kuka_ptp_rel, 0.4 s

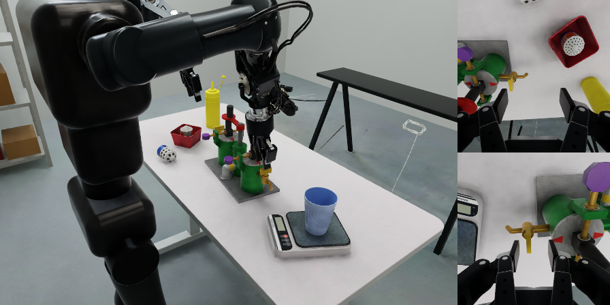R joints 99 -14 -36 79 0 12 -36, 399 -152 144, 20 6 -98, 18 98 9, 41. L joints -94 42 18 -92 28 -36 42, 389 241 226, 20 -6 -98, 14 99 -3, 70. Camera -171 -833 652, 48 73 -48, 84 -55 0

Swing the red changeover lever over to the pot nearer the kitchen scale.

R: PTP_REL {A1 15.35, A2 -6.73, A3 -1.46, A4 14.84, A5 -12.00, A6 1.17, A7 11.09}
R: GRIP(42.5)
L: GRIP(70.5)
